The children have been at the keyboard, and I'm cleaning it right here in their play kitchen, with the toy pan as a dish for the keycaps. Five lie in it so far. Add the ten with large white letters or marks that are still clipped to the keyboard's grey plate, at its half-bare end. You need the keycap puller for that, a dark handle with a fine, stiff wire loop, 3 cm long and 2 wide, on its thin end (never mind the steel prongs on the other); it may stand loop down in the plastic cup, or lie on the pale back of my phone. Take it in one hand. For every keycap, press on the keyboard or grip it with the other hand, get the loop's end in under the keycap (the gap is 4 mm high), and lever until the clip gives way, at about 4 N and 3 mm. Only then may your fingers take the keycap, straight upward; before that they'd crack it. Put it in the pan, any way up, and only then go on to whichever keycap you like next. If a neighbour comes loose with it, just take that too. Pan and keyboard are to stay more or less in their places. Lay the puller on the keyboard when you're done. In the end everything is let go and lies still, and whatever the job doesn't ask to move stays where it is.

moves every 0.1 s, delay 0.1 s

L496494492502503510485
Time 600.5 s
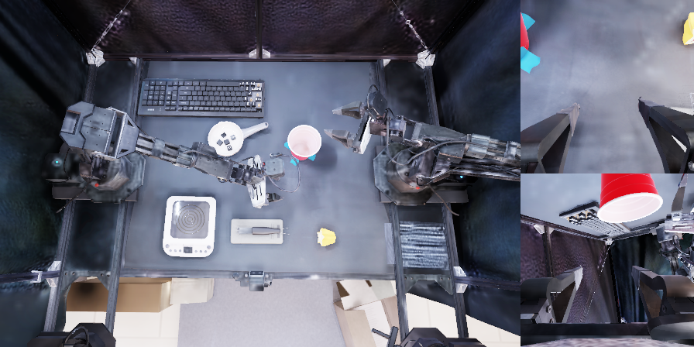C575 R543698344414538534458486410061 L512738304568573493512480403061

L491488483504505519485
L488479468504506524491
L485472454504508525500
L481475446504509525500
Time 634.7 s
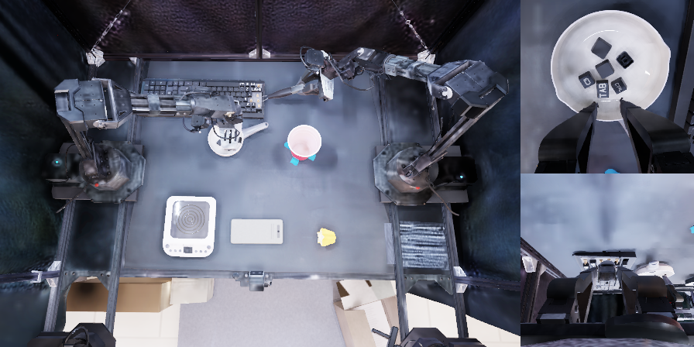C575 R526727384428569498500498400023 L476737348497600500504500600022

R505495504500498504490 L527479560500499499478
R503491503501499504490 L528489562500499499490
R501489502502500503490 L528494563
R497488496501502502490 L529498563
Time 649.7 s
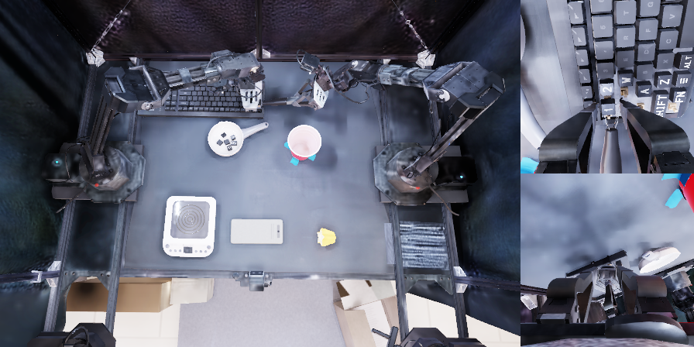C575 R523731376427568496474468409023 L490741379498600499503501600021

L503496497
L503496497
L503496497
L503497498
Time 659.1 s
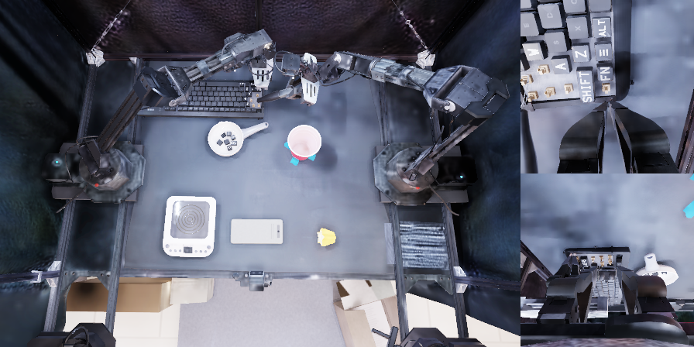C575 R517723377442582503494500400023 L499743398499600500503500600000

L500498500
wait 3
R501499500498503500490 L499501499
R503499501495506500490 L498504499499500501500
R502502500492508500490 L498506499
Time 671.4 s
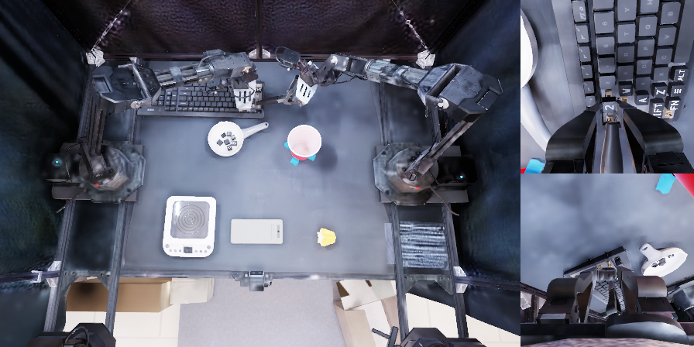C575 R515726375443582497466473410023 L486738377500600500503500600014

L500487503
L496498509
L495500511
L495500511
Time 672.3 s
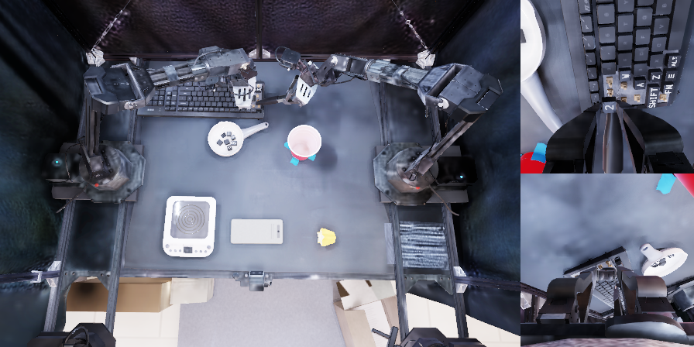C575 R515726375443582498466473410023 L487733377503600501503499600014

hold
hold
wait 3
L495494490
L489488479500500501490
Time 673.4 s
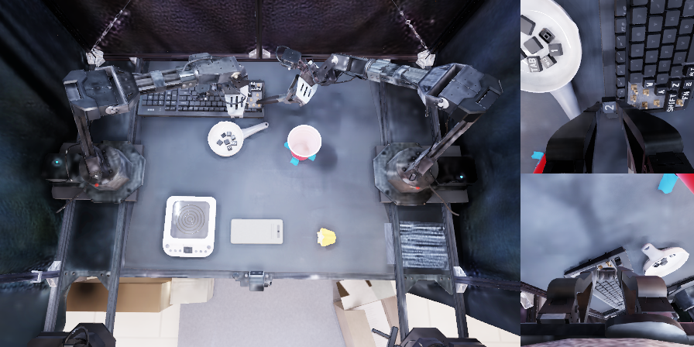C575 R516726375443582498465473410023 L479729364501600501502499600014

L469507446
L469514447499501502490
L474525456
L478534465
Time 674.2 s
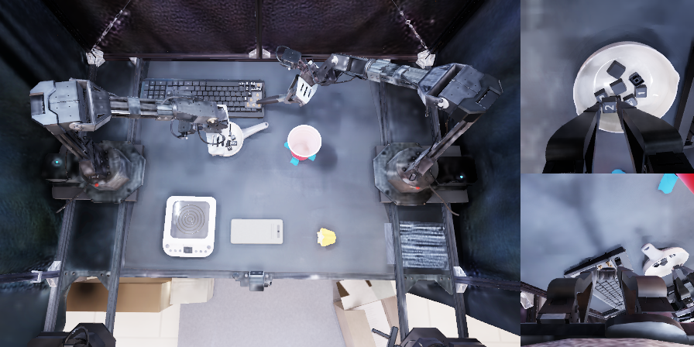C575 R516727375443582498465473410023 L468738343502600501503499600014

L493515495499500504490
L493512496499500504490
L494510496499500503490
L494510496499500503490
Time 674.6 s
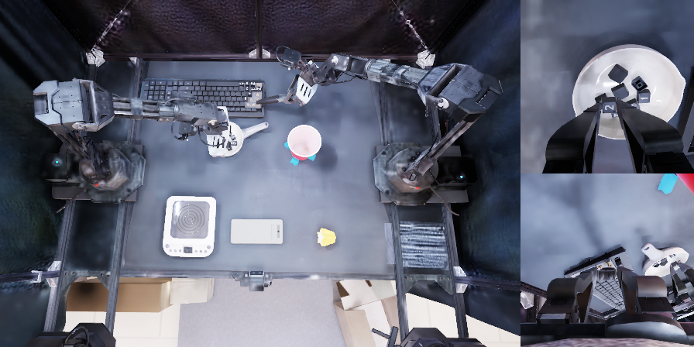C575 R516727375443582498465473410023 L468740342502600501503499600014

L494510496499500503490
L494510496499500504490
L495508496
L496505497
L498502499
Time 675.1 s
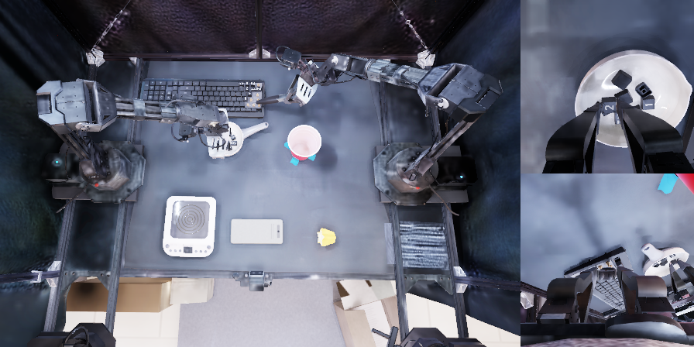C575 R516727375443582498465474410023 L467743341499600501503499600014

hold
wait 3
R500500502505494500490 L500500500500500499514
R501501505510487500490 L500500500500500499507
R502500507514484500490 L500500500500500500505
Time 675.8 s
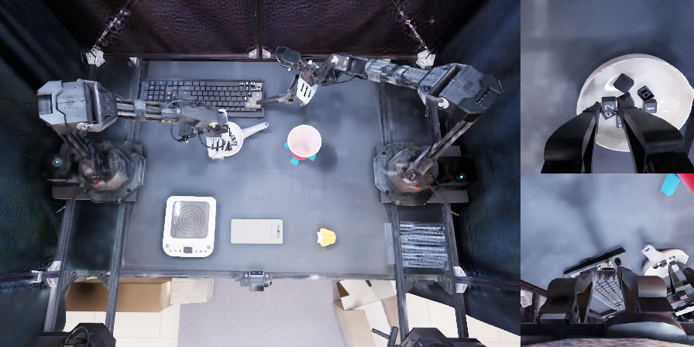C575 R516727376443582498472479406023 L466743341499600500503500600023

R503501508515484500490
R502500510515484500490 L503488503
R503501510515483500490 L504477506
R503498508510488501490 L514467521
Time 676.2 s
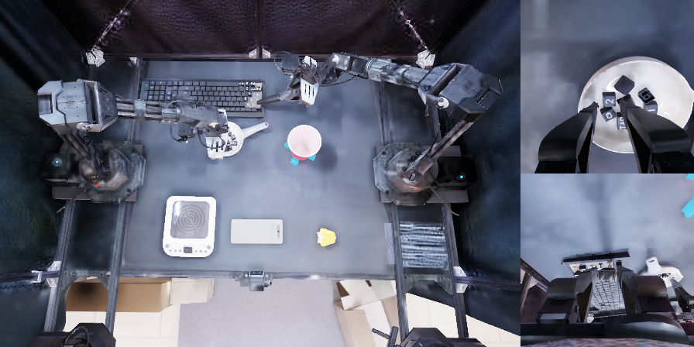C575 R517727378443582501491495401023 L465742341497600500503500600022

R502497506504493503490 L523462535
R502495505500496504490 L529468549501499497478
R502494504499496505490 L531478556501499498478
R501491503500498505490 L532487559500499499490
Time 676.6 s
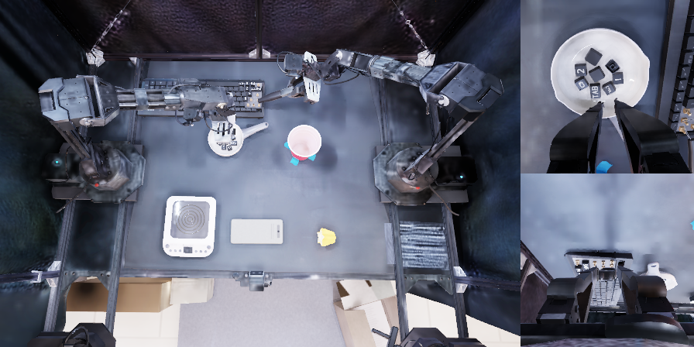C575 R518726381440580501501502400023 L473732352498600500504500600005

R499487502501499504490 L532491560
R496485499500503501490 L533496561
R494485497499505498490 L533497560
R490487499500506496490 L533499560
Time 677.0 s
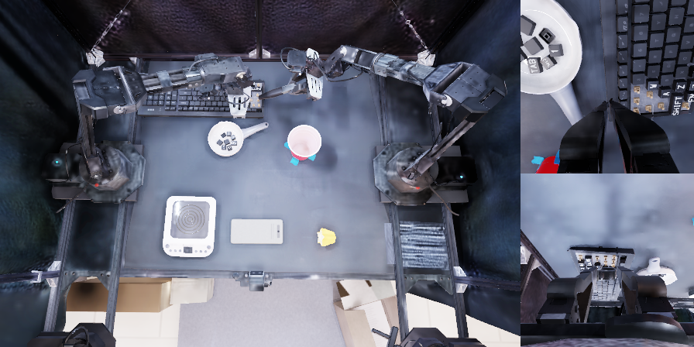C575 R519723382439579501499501400023 L484731371498600499503501600000

R487490500500505496490 L532501560
R489497499501503497490 L530504557
R493505499 L527507554
R491508495 L524508542502500496500
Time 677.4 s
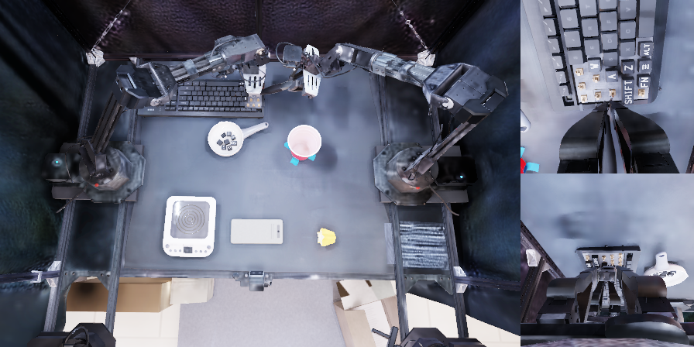C575 R519721385444582508490503401024 L494737391495600497503503600000

R489509489499497501490 L520508532503500496500
R485509481498495501490 L515512520503499496500
R500500500500500500490 L500500500500500500500
R500500500 L500500500
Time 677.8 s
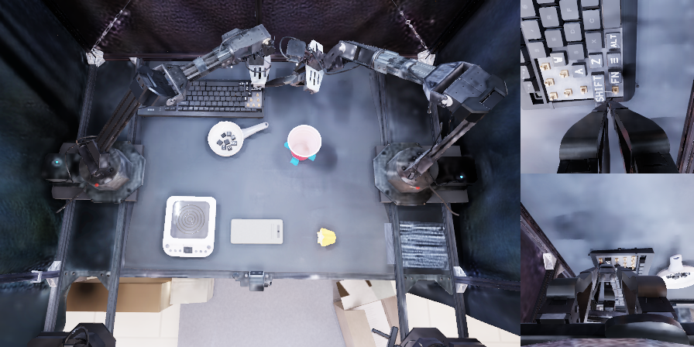C575 R521722389443582511486503401023 L496738396494600497503503600000

R497501496 L499496498
R496500495 L499495499
R496500495 L500495499
R496500495 L500496499
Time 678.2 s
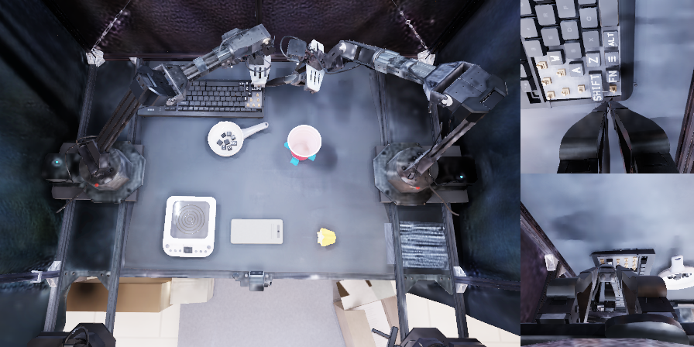C575 R521722389444582511485503401023 L496738396495600497503503600000

R496500496 L500496499
R496500496 L500496499
R496500496 L500496499
R496500496 L500496500
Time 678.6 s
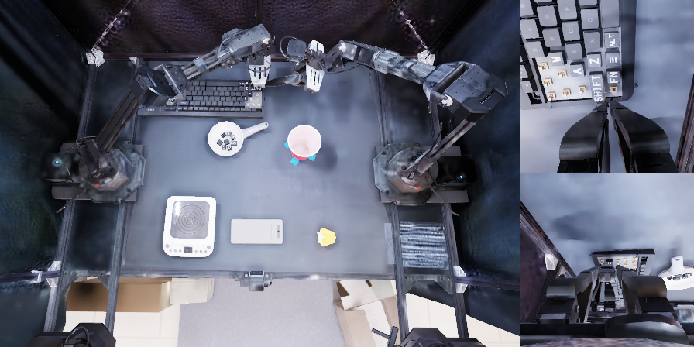C575 R521722389444582511486504401023 L496738396495600497503503600000

R497500496 L500496500
R497500496 L501496500
R497500497 L501496500
R498500498 L501496500
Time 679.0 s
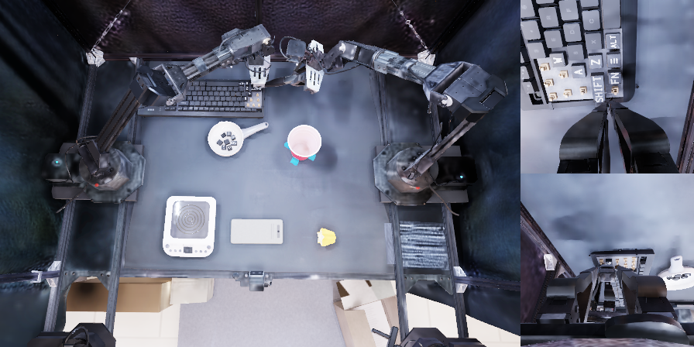C575 R521722389444582511486504401023 L495738396494600497503504600000

R498500498 L502496500
L502496501
L503490501
L503485502502500498500
L505478504503500496500
L507472505504500494500
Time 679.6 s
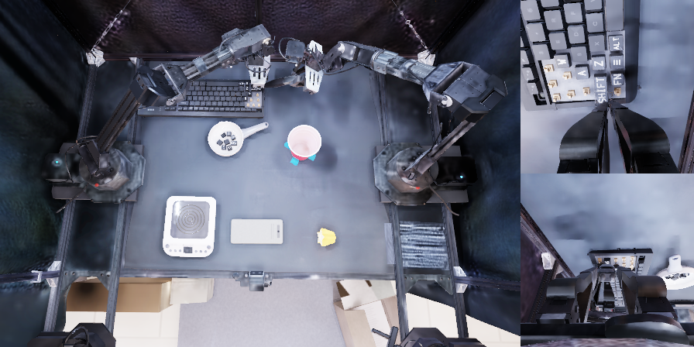C575 R520722388444582510487504401023 L495737395493600496504504600000

R500496501501500501490 L506474505504500495500
R502492503502501502490 L506480503502500496500
R504494503501499503490 L502490503
R504496500500496504490 L501493503
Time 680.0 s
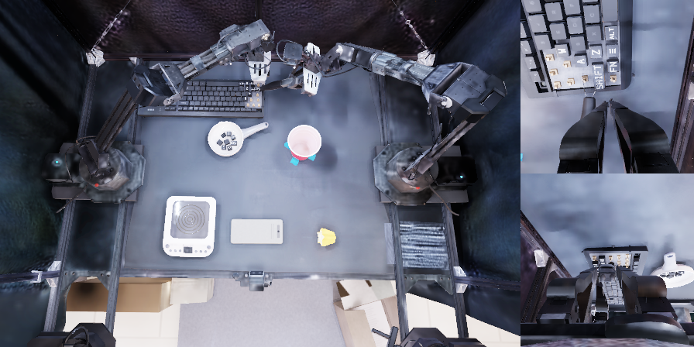C575 R518721386442581509489503401023 L497732396497600499504501600000

R503499497499495504490 L500494504
R502501495498496504490 L500495504
R500502496498496503490 L503502505
R499503496498496503490 L505509507501499499500
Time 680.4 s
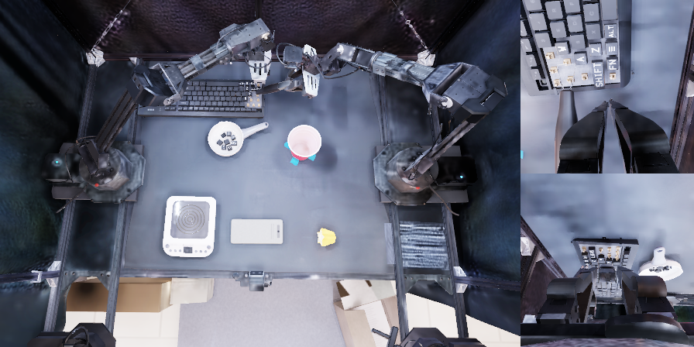C575 R515720382437578503498502400023 L497731396498600499504501600000

R500506499 L506518507
R500509500 L505526507
R503510502 L503529505
R506510504 L500531504
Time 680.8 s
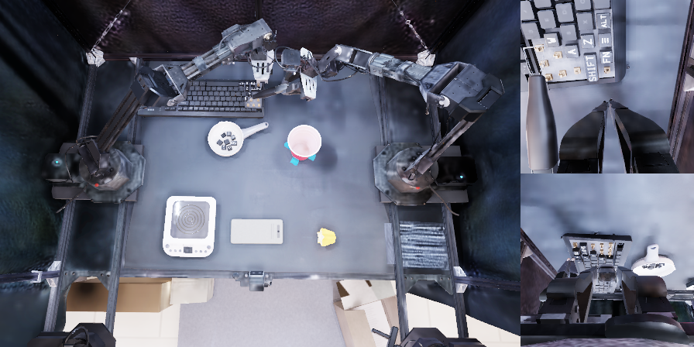C575 R513721380435576499503501400023 L500733397500600500504500600000

R508507506 L498527502
R509506507500503499490 L496525501
R509505507 L495520500499499503500
R508505507 L495518500499499503500
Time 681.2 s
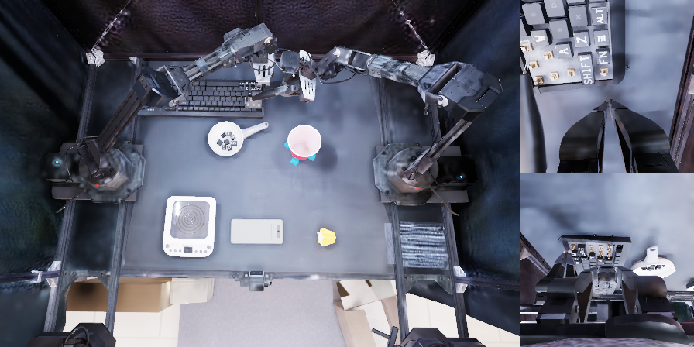C575 R513722379435576499502501400023 L501737398501600501504499600000

R508504506 L495515500499499503500
R508504506 L494513501
R507503506 L495513500
R506501506 L495514500498499502500
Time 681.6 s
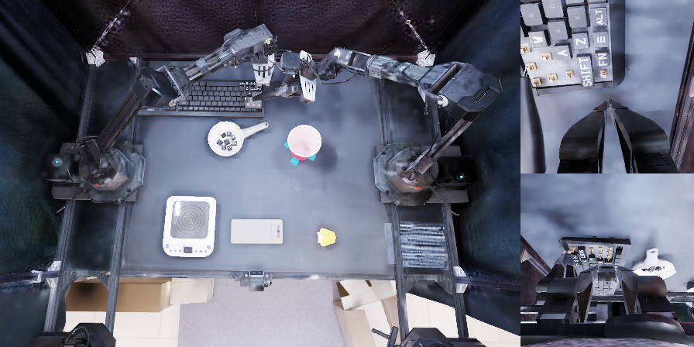C575 R513723379435576499502501400023 L501738398501600501504499600000

R504501504 L496512500
R502500502 L497507500
L498503500
L499502501
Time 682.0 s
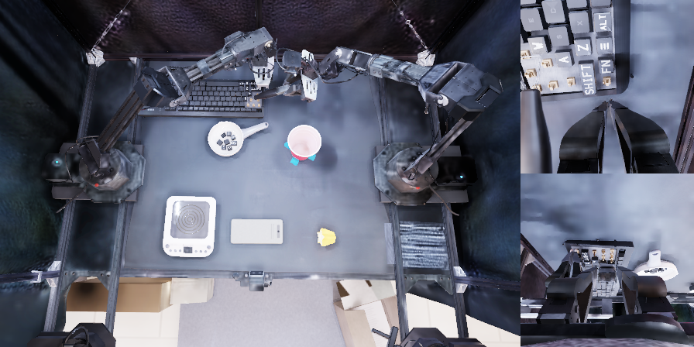C575 R514723381436577500500501400023 L500741398499600500503500600000

hold
hold
hold
hold
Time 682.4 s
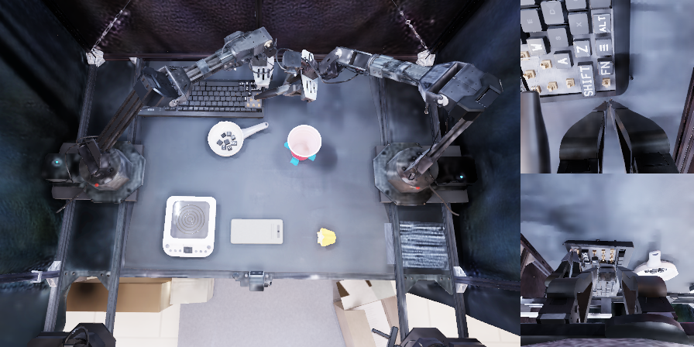C575 R514723381436577500500501400023 L500741398499600500503500600000

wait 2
R502499503 L499505500500500501500
R504499506 L496509500499500503500
R503499505 L496512500499500503500
R501500502 L497512500
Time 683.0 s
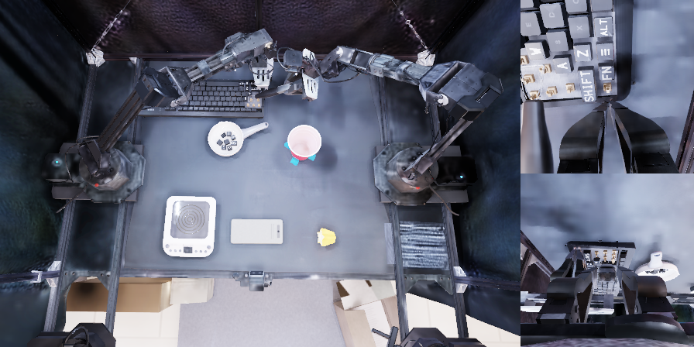C575 R515723382436577501500501400023 L499744398497600499503502600000

R499503500 L499506501
R498506500500498500490 L499505501
R499510501 L498504501
R499512502 L498504501
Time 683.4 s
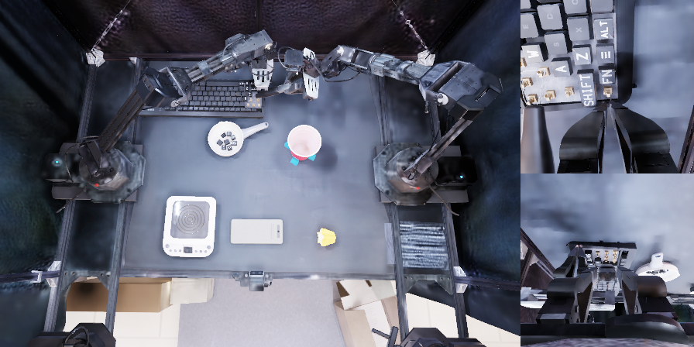C575 R516724382436577501501502400023 L499744398497600499503501600000

R499512501499499499490 L498503501
R499510501 L498504501
R499507500 L498504501
R498505500 L498504501
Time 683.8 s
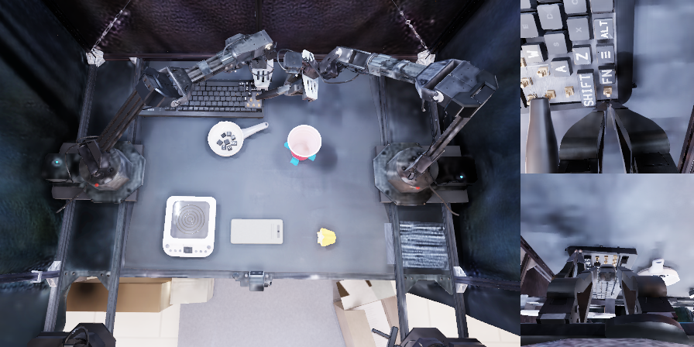C575 R516727382436577499503501400023 L499744398497600499503501600000

R498503501 L498504501
R499503500 L498504501
R499502500 L498504501
R499502500 L498504501
R499501500 L498504501
L498504501
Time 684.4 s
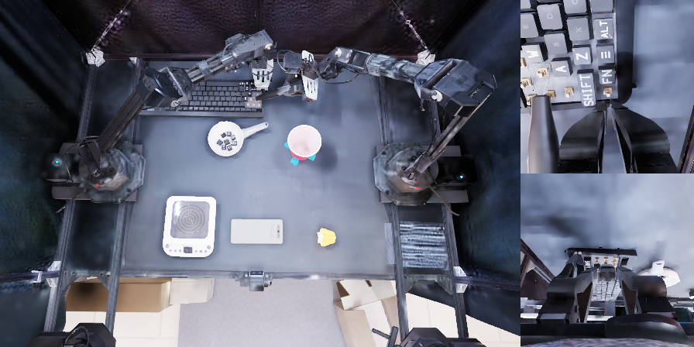C575 R515727382436577499502501400023 L499744398497600499503501600000

L498504501
L498504501
L498504501
L498504501
L498504501
R497500499500501501490 L498504501
R494500499501502501490 L498504501
R494500497 L498504501
R496500497 L498504501
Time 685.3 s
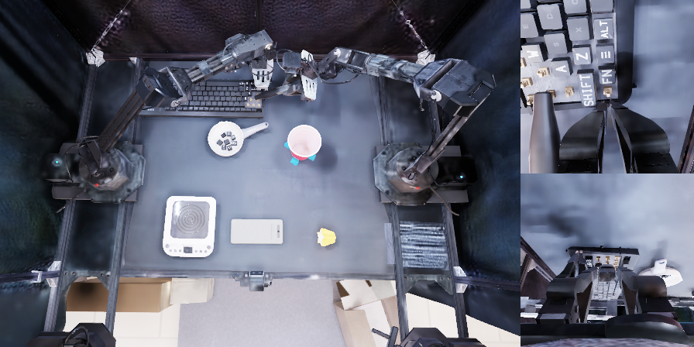C575 R514727383436577501501502400023 L499744398497600499503501600000

R498500499505496500490 L498504501
R498499501510490500490 L498504501
R498499502513487500490 L498504501
R498498503514486501490 L498504501
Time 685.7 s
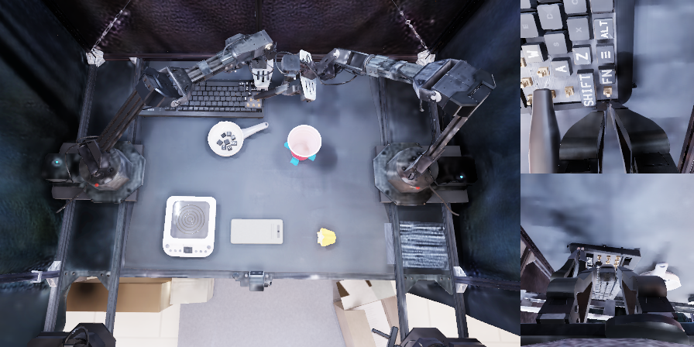C575 R514727384436577502509510401023 L499744398497600499503501600000

R498498503515485501490 L498504501
R497498502515485501490 L498504501
R497498500508491501490 L498504501
R498499497502496500490 L498504501
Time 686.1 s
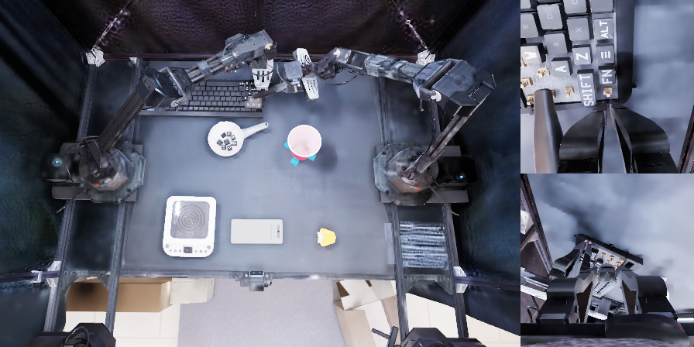C575 R514727385434575505526528408023 L499744398497600499503501600000

R499500497 L498504501
R499500497 L498504501
R499501497 L498504501
R499501496 L498504501
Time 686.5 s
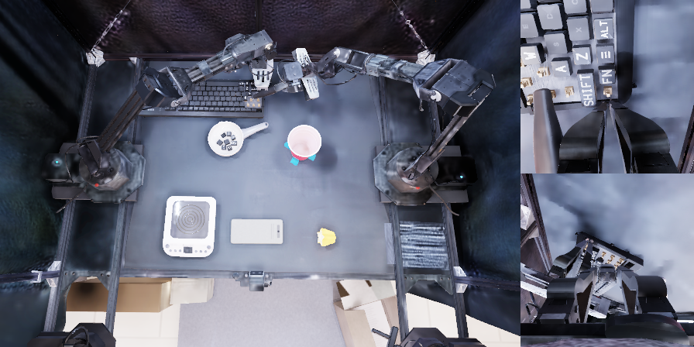C575 R514726386434575505527530409023 L499744398497600499503501600000

R499500497 L498504501
R499500497 L498504501
R499500497 L498504501
R499500497 L498504501
R499500497 L498504501
R499500497 L498504501
R499500497 L498504501
R499500498503497500490 L498504501
R499499499506494501490 L498504501
R498499500508492501490 L498504501
R499499499508492500490 L498504501
R500500499505495500490 L498504501
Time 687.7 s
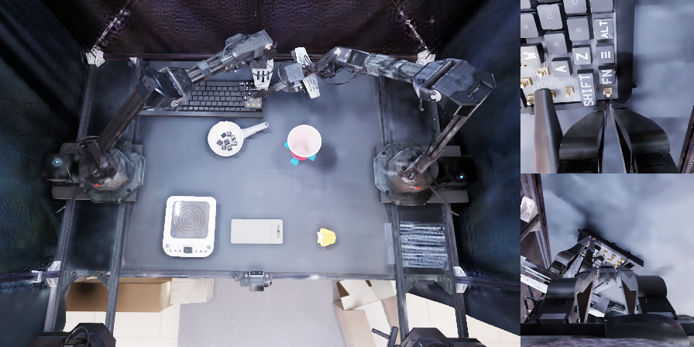C575 R513726386433574505533536413023 L499744398497600499503501600000

R500501498503497500490 L498504501
R500501498 L498504501
R500501498 L498504501
R500501497 L498504501
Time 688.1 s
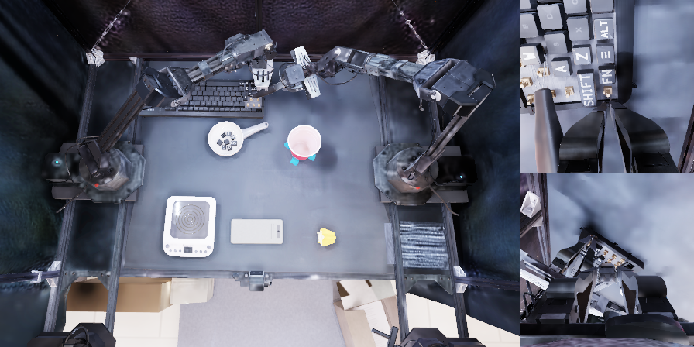C575 R513726386433574506535538415023 L499744398497600499503501600000

R500501497 L498504501
R500501498 L498504501
R500501498 L498504501
R500501498 L498504501
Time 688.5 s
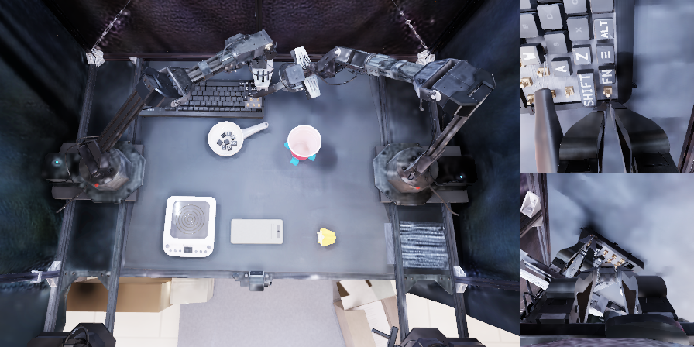C575 R513726386433574506535538415023 L499744398497600499503501600000

R500501498 L498504501
R499501498 L498504501
L498504501
L498504501
R501501499 L499497501
R501501499 L501490502501500499500
L502484503502500498500
L504476505503500496500
L495468495503500497524
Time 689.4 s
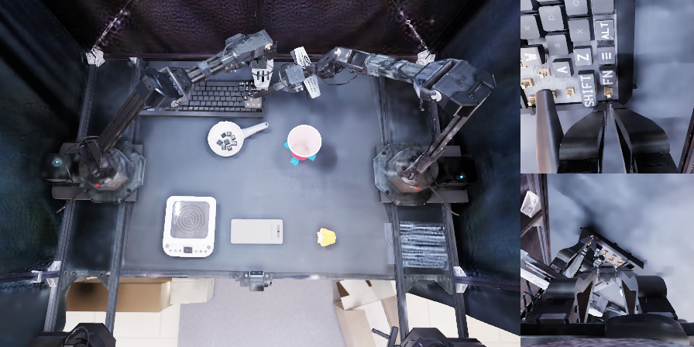C575 R513726386433574506535539415023 L499744398497600498503502600000

L485461486502499498524
L474466473502500498517
R502500502 L466475463
R501499502 L471489465
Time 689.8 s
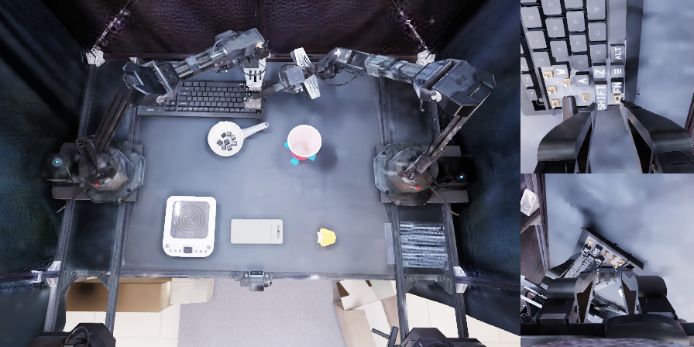C575 R513726386433574505536539415023 L491737393497600499501501600023

L478498470
L489503482
L497502491
L502500496
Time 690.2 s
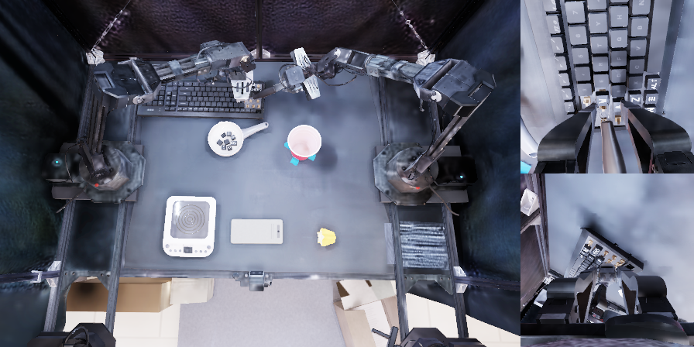C575 R513726386433574505536539415023 L483739384498600499501501600023

L503499497
L503500497
L503502497
L503502497
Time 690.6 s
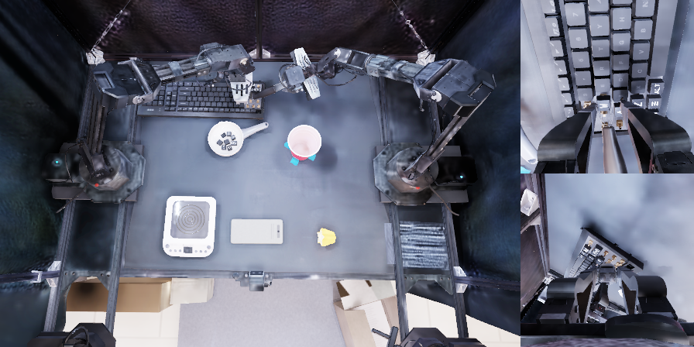C575 R513726386433574505536539415023 L483740384498600500501500600023

L503504497
L503503497
L503503497
L503503497
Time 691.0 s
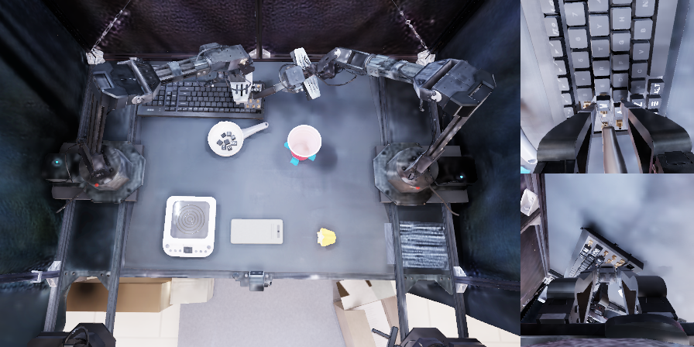C575 R513726386433574505536539415023 L483740384499600500501500600023

L503503497
L503503497
L503503497
L502503497
L502503497
L502503497
L503503497
L503503497
L503503497
L503503497
L503498497
L504493498501501499500
L503493496
L501494494500501500500
L501495494
L502496494
L503498495
L502501495
L502502495
L502503495
L502503495
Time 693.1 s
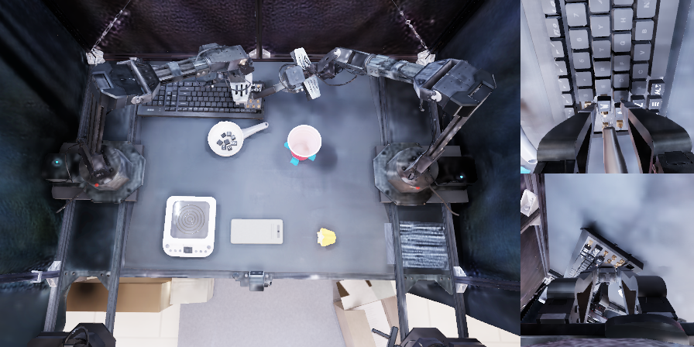C575 R513726386433574505536538415023 L483740384499600500501500600023

L502503495
L502503495
L502503495
L502503495
L502503495
L502503495
L502503495
L501501497
L501501498
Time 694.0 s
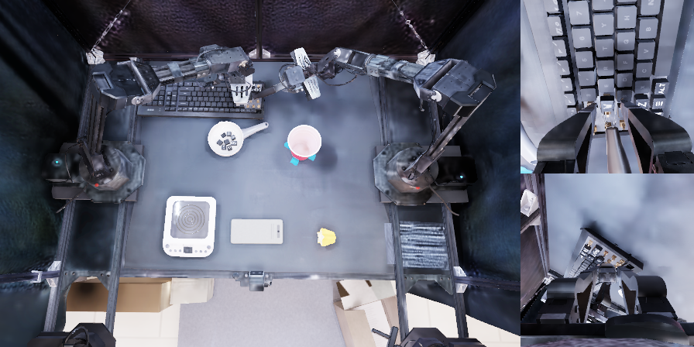C575 R513726386433574505536538415023 L483741383499600500502500600023

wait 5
L500500502
L500500503
L500500503501499500485
L501499503501499499485
